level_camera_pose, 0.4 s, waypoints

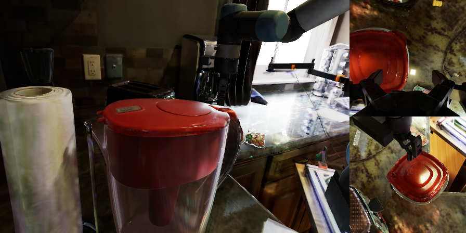R 170 218 689, 0 100 0, 23 0 97, 85. Camera 370, 2 37 93, 100 -6 0
R543554422500600500523500597085

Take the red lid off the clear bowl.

R543560422500600500524500597045
